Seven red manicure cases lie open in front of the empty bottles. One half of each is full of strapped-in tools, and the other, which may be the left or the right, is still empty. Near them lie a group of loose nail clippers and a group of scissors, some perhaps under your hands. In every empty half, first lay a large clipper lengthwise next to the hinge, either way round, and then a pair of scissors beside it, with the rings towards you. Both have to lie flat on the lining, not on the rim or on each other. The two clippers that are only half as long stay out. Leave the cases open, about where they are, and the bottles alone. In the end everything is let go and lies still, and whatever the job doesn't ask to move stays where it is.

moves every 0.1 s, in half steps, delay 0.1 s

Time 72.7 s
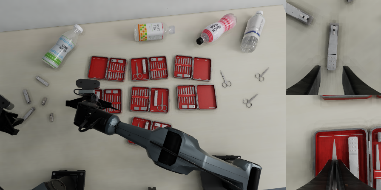C576 R439667285473588539596529501005 L367666264511598515583499444028

R490484495 L502494504
R492484495 L502496502
R494486498
R496486502
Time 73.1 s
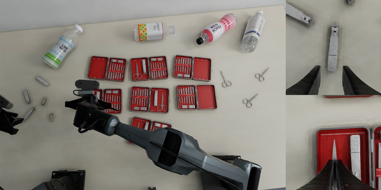C576 R439666284472588539595530502005 L367665265512598515583498445028

R498490502
R500492502
R500494502
hold
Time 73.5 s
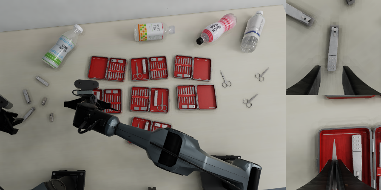C576 R438665284471587539595530502005 L367665265513598515583498445028

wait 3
R496516500 L506506506500504500500
R490528499 L509512513
R492534499 L513518519500506500500
R494534498 L514520523502508500500
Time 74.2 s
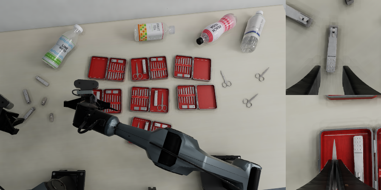C576 R438667284471587540595531502005 L368667265514598514582496444028

R496526498 L514520527502508502500
R498520498 L512520529502508504500
R500518496 L508522525502504504500
R500518496 L505524520
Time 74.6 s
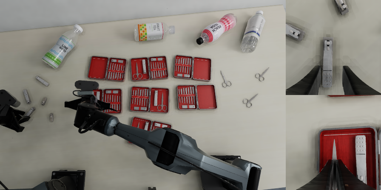C576 R437669284470587540595532502005 L371670268516598513580495440028

R502518496 L501520514
R502516496 L499516510
R500514496 L500510506
R500512496 L500508504
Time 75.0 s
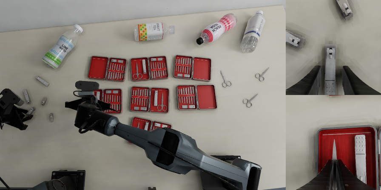C576 R437669284470587540595531502005 L371672269515598514580496440028

R500510498 L500508504
R500506498 L500508504
L502508502
L502508502
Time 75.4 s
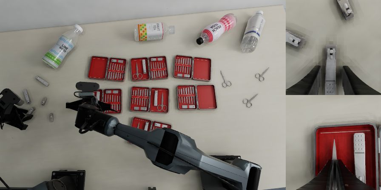C576 R437671284471587540595531502005 L371672270515598514580496440028

R500500500500502500514 L502508502502500502481
R500498500500500500512 L500508502502500502481
R500500500500500500508 L504508500500502502491
L506508496
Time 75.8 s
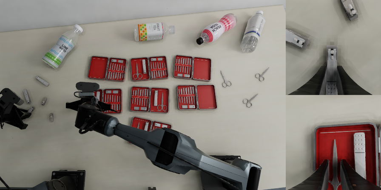C576 R437671284471587540595531502016 L370673270514598515580498440013

L506506496
L506506496
R500482500 L506492496498502500505
R500464502 L506474496
R500468500 L506476496
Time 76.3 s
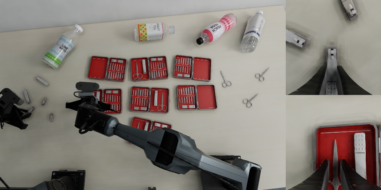C576 R437670284471587540595531502016 L371673270514598515580498440013

R502478500 L502480498
R502488498 L500482498
R502490496 L498484498
R502492496 L498484498
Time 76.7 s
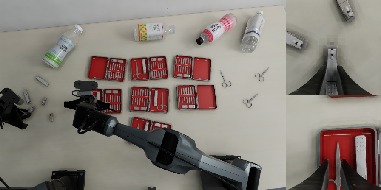C576 R437668284471587540595530503016 L371672270514598515580497440013

R502492496 L498484498
R502492498 L498486500
R502496498 L498492500
L498496502
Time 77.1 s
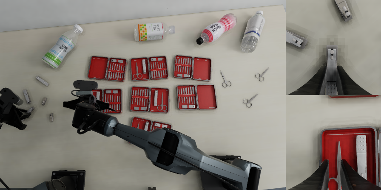C576 R437666284471587540595531502016 L371670270514598514580497440013

L498498502
L498498502
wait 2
R528490504498504498500 L524486500500500500490
R555480510494508498500 L548472497
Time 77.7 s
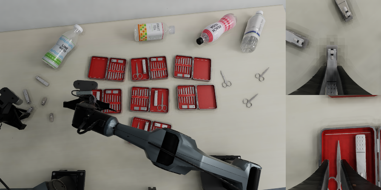C576 R438666283472588539596529502016 L371669270513598515580498440013

R569472513492512499500 L567464493
R575474521494514504527 L579474486
R580480524494514504527 L584482482
R579486520494512502515 L584488482
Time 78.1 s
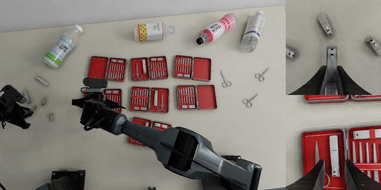C576 R451662285476590537596527496041 L382663270513598515579499439012

R579490520494512502500 L583490484
R579490520496512502500 L583492486
R579492518496512504500 L581494488
R581494518496512504500 L579496488
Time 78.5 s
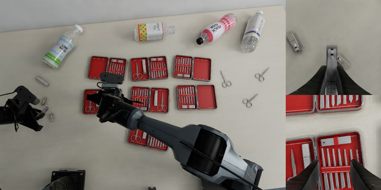C576 R465660287480591536596526489042 L397660268514598513579497439012

R581494520496512502500 L579496490
R579496520496512502500 L577496490
R581496520496510502500 L577498490502500500490
R583498518496510502500 L577500490
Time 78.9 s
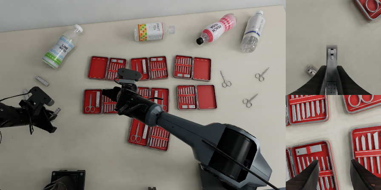C576 R479658289482592534595525482042 L410658267514598513579497438012

R581500518496510500500 L577500490
R581500518496510500500 L577500490
R581500518496510500500 L579500492
R581500518496508500500 L577502492
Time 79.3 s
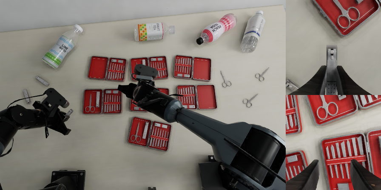C576 R494658292486593532594523476042 L423657265514598513578497437012

R581500516496508500500 L577502492
R583502516496510500500 L577502492
R581502516496510500500 L575504491
R583502518496510500500 L577504492
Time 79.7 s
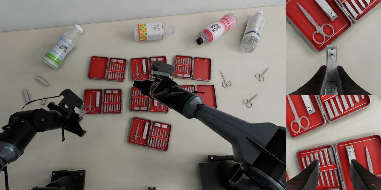C576 R508657294489595530593521470042 L437656264513598513578498437012

R583502518496510500500 L577504492
R583502518498510500500 L577504494
R583504516498510500500 L576502497
R585504516498508500500 L580502502
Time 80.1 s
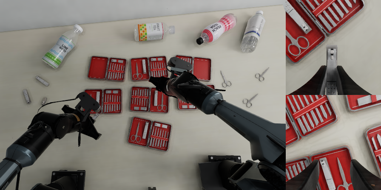C576 R520657296491595529592519465042 L448656261512599512578498438012

R583504516496508500500 L580504504502498500490
R583504518496508500500 L582504502
R583506516496510500500 L582506502
R583506514496510498500 L580506500
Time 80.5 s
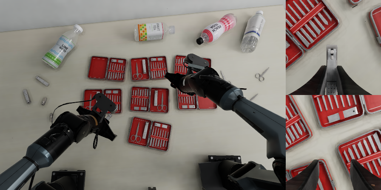C576 R534657298493596527590518461042 L461655261511598513578499438012

R585506514496510498500 L580508498
R587506514496510498500 L583508496
R587508510496510496500 L581508494
R588508508496510496500 L579510494500500502490
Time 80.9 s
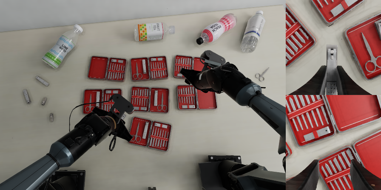C576 R550657302496596526588516455042 L476655260511598514578500438012

R590510508494510496500 L579510494
R587508510494510498500 L577512494
R587508510494510498500 L579512494
R587510512494510498500 L581512494
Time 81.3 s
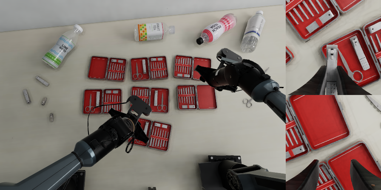C576 R564658303499597524585513450042 L489656259511598515578501438012

R585510514496510498500 L579512494
R587512516496510496500 L579512494
R587512516496510496500 L579514494498502502490
R585512514494510498500 L577514494
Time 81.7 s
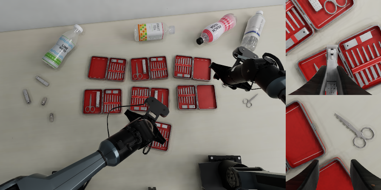C576 R577658305502597523583511445042 L501656258511598515578501438012

R587512514494510498500 L577516492
R589514514494510496500 L579516492
R587514514496510496500 L579518492
R587514514496512496500 L579518494
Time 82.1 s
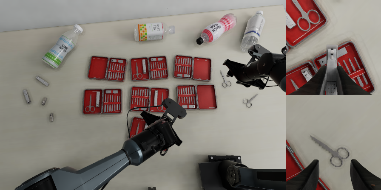C576 R592659307505598521579509440042 L517658257511598514578501437012

R591516515494510496500 L579520494
R591516515494510496500 L577520494
R591516513494510496500 L577522494
R591516513496510496500 L575524493
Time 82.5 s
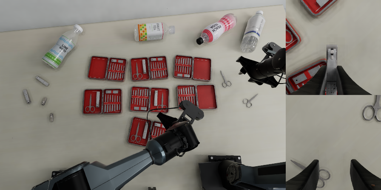C576 R605660310508598519576507435042 L529659256511598514578500437012

R585518512496508496500 L569524493
R562516508496506496500 L546520495
R552514506496506496500 L524522498
R546514503496506498500 L508522501
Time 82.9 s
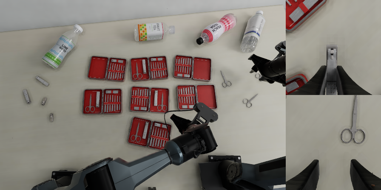C576 R617662312511598517573504432042 L540662255511598514577501437012

R546514505496506498500 L504522500
R542514503496504498500 L502522500
R536512503 L502520500
R530512502496502498500 L502518500
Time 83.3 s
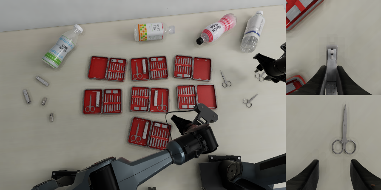C576 R623663312512598516571503430042 L540664254509599514578501437012

R526512502 L504518500
R526512502498504498500 L504520500
R526512502 L504520500
R524510502 L504518502
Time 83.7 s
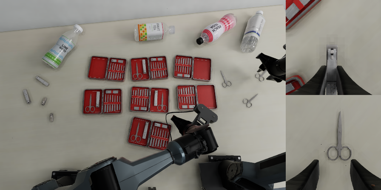C576 R625664313512598516570503429042 L540665254509599513578502437012

R518510501 L504516502
R512508499 L506516502
R510508499 L504516502
R508508499 L504514504
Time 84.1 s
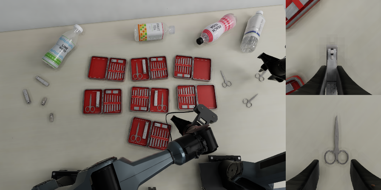C576 R627664313513598516570503429042 L540665254509599514578502437012

R508508499 L504512502
R508508501 L500508500
R508506501 L498506500
R506504500
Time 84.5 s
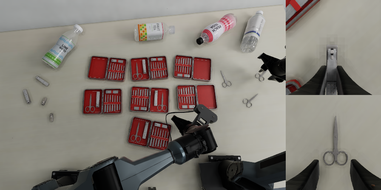C576 R628665313513598515570502429042 L540667254509599514578502437012

hold
hold
hold
hold
R515520515500502500482 L504510496
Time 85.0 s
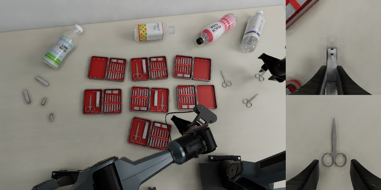C576 R628665313513598515570502428042 L540667254509599514578502437012

R532540530498502500482 L510522495
R530540528498502500490 L510522495
R521534518 L508520497
R511526509 L506514498
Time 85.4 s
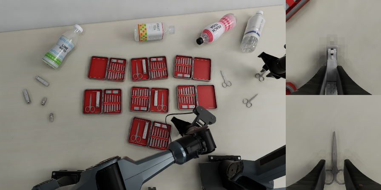C576 R632671317513598514569501428025 L540671253508599513578502437012

R506518506 L506508502
R504514504 L504508502
R504510504 L502506500
R504508506 L500504500
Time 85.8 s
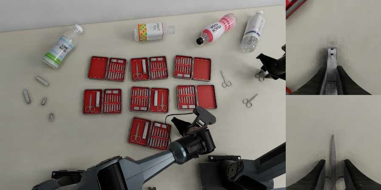C576 R633674317513598513569500427025 L541672253509599514578502437012

R504510506
R502512504
R500512502
R500512502
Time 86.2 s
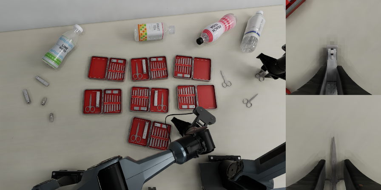C576 R633674318513598514569501428025 L541672253509599514578502437012

R500512502502498498481 L500502500500500500514
R500512500502498500481 L500502500500500500506
R498512498500500500492
R496512496
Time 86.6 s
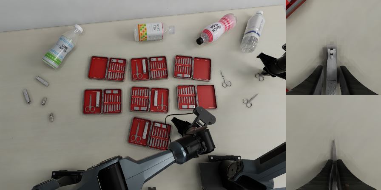C576 R634674318514598515569501428005 L541672253509599514578502437018

R496512496
R496510496
R496510496
R496494496 L500484500
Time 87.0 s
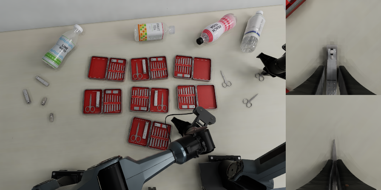C576 R634674318514598515569501428005 L541672253509599514578502437018

R496478496 L500466500
R471466486498492502495 L477458506500492500500
R446456474498486502495 L459450515498484500500
R430446471498482500500 L440448522496476500500
R441452484500484500496 L448462522498480500500
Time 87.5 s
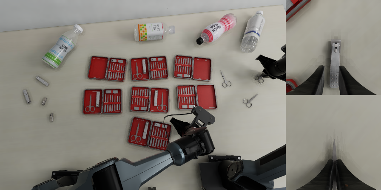C576 R630671314513598513572500430005 L538668253509599514580501440018

R437460487502484500496 L442472524496478500510
R431464481502484500496 L436476523496478500510
R420466474502484500496 L430476525496476500506
R435468485504486500496 L448476522498480498500
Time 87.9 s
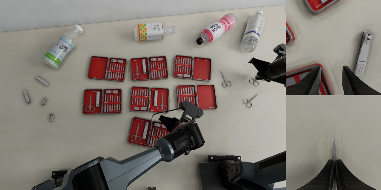C576 R617667309511599512578499438005 L526665257504599513587503451028

R435470487506486500496 L448476524498480496500
R431472485506486500496 L442478526498478496500
R421472478504484500496 L434478527498476496500
R435474487504488500496 L448482522498480496500
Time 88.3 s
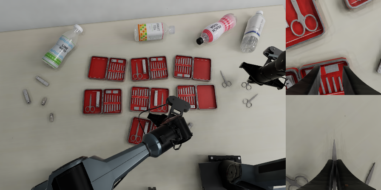C576 R608665305509599513583499444005 L518663260503599513591503459028

R433476487506488500496 L448482522498480496500
R429476483506488500496 L442484524498480498500
R420476476504486500496 L434484525498478498500
R437478483504488500496 L448484522500482496500
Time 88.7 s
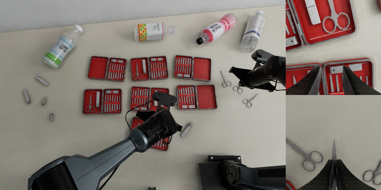C576 R597663301508599513587500451005 L508661263501599512595503469028

R437480483506488500496 L446484522500480496500
R429482481506488500496 L440486524500480496500
R420480476504486500496 L432486525498478498500
R435482483504490500496 L446486522500482498500
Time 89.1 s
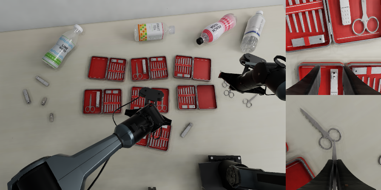C576 R584662296506599514591500458005 L497660267500599512598503480028

R437482483504490500496 L446488522500480498500
R429484479504488500496 L440488524500480496500
R420484472504486500496 L432488525500478498500
R435484479504488500496 L444488522500482498500
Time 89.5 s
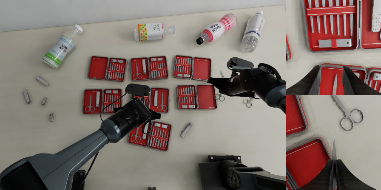C576 R573661292505599514594500465005 L487660270498599511600503490028

R435484479504490500496 L444488522500482498500
R429486477504488500496 L440490524500480498500
R420486472504486500496 L432490525500478498500
R437488477504490500496 L444490522500482498500
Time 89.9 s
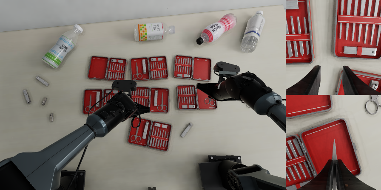C576 R562660288504599515596500473005 L478659274497599510600503501028

R437488477504490502496 L444490520502482498500
R430488473504488502496 L440490524502482498500
R418488468504486502496 L430492525502480498500
R435488477504490502496 L442492522502484498500
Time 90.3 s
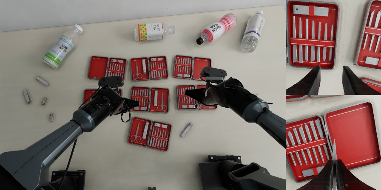C576 R551660283503599516598500480005 L468659277496599510599503512028

R435488477502490500496 L442492522502484498500
R430488473502488500496 L438492524502482498500
R418488468502486500496 L430492527502482500500
R435488477502490502496 L444492520502486500500
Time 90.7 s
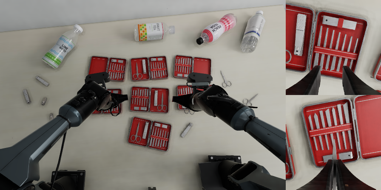C576 R541659279501599517599501486005 L460659280495599510598503521028

R435492477502490500496 L442492520502486500500
R430492475502488500496 L436492521502484500500
R418492470502486500496 L428494527502482500500
R435490477500490500496 L442494522502486500500
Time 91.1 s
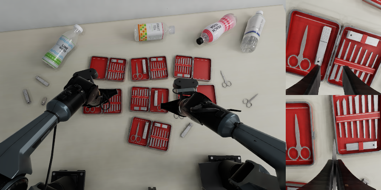C576 R528659274500598518600501495005 L448659283494599509595503532028

R433492477500490500496 L442494522502486500500
R428494473500490500496 L438494524502484500500
R418494468502488500496 L430496529504482500500
R436492475502490502495 L442496526504486500500
